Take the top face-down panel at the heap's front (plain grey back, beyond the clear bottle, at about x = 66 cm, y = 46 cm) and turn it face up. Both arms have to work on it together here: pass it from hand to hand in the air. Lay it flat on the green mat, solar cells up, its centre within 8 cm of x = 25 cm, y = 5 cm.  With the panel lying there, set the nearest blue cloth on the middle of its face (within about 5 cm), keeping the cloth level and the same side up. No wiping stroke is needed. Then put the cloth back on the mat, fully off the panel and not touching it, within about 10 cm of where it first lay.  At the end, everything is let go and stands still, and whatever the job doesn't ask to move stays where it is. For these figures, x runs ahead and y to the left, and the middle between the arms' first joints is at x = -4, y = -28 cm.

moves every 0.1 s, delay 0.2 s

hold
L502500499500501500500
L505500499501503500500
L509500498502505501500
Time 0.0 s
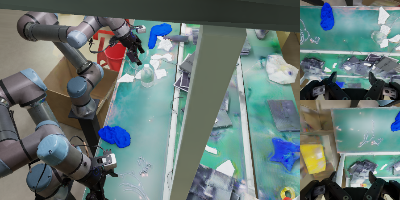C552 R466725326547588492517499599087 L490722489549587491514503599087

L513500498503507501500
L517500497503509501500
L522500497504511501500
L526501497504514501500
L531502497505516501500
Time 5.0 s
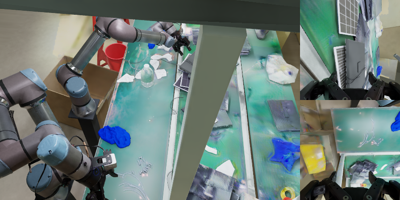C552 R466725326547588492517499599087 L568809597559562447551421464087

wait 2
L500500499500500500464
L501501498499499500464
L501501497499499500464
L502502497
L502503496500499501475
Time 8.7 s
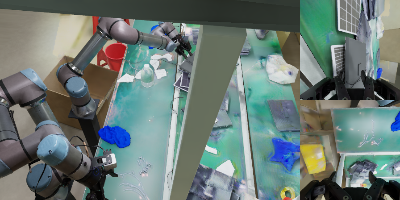C552 R466725326547588492517499599087 L572813593560561449552421467051

L503503497
L503503497
L503503497
L503503497
L503503497
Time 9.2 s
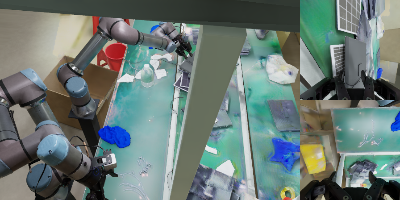C552 R466725326547588492517499599087 L573814592560561449552421467051

L503503497
L503503496
L503503496
L503503496
L503503497
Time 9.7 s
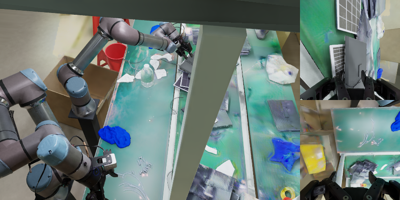C552 R466725326547588492517499599087 L573814591560561449552421467051

L503503497
L503503497
L503503497
L503503497
L503503497
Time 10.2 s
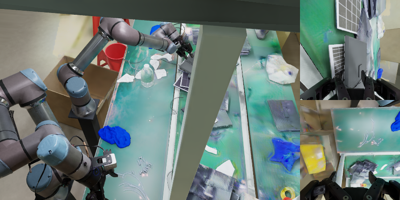C552 R466725326547588492517499599087 L574815591560561449552421467051

L503503496
L503503496
L503502496
L503501496
L503501497
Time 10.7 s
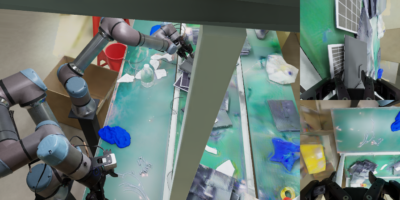C552 R466725326547588492517499599087 L575816590560561449552421467051

L504500497
L504500497
L504500496
L503500497
L502500497500500500460
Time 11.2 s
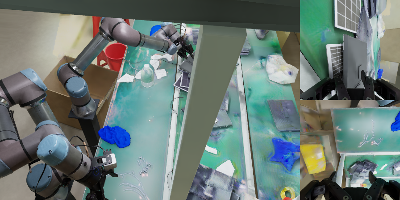C552 R466725326547588492517499599087 L576816590560561449552421467051

L502500498500500500460
L501500498500500500460
L501500498
L501500498500500500460
L501500499500500500474
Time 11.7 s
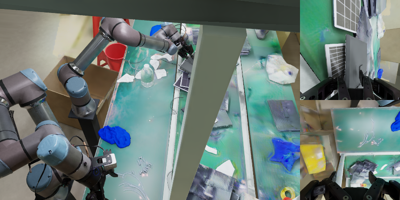C552 R466725326547588492517499599087 L576816589560561449552421467026

L500501499500500500475
L500501499500500500475
L500500500
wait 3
L495492504
L491483507
L480464514
L471446520
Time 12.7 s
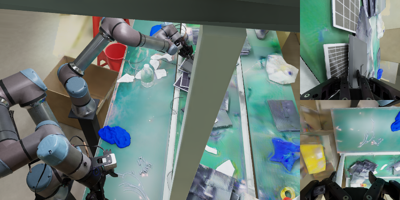C552 R466725326547588492517499599087 L576815589560561449552421467025

L464432523504499503476
L459423523507499507478
L467438518507499506481
L465436514509499509483
L464433511510498510485
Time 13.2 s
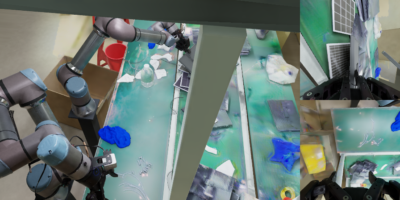C552 R466725326547588492517499599087 L567798594558565451555424465014

L461426507512498512487
L458419503513498513487
L467436501510498510488
L467433495510499510490
L466431490511498511490
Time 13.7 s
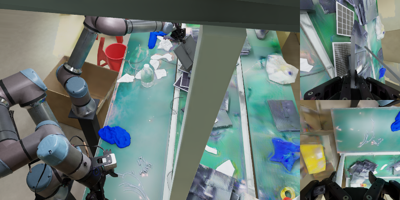C552 R466725326547588492517499599087 L556779596550576459565436459012

L464425483512498512490
L462419476513498513490
L470436480510498510490
L471436474511498510490
L471436469511498511490
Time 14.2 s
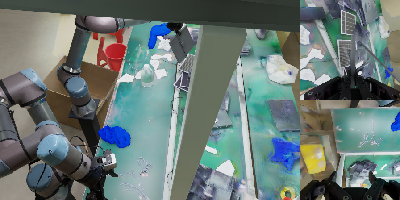C552 R466725326547588492517499599087 L546759591540586469573449454012

L476446472512498512490
L480456476513498513490
L487470484510499510490
L492481491508499507490
L496488495505500504490
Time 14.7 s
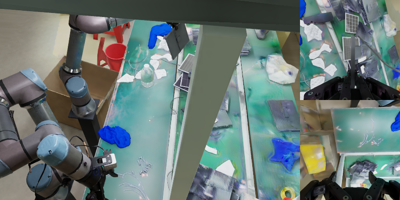C552 R466725326547588492517499599087 L540744583529593479579465450012

L498492498
L499494499
L499495500
L500496500
L500497500
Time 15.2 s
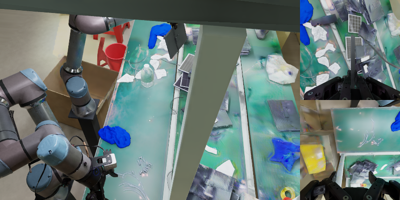C552 R466725326547588492517499599087 L539742582525595483581470449012

hold
hold
hold
hold
hold
